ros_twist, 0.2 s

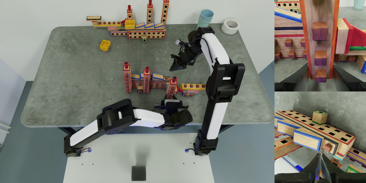R 373 -180 141, -12 59 -80, 16 -78 -60, 0. L 269 -174 47, 96 -3 -26, -4 -100 -1, 31. Camera -125 -9 823, 48 1 -88, -1 -100 -1

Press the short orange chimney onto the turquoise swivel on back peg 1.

right_twist: {linear: {x: -0.009, y: 0.039, z: -0.010}, angular: {x: 0.00, y: 0.00, z: 0.00}}
right_gripper: {position: 0.000}
left_twist: {linear: {x: 0.002, y: 0.001, z: 0.000}, angular: {x: 0.00, y: 0.00, z: 0.00}}
left_gripper: {position: 0.000}
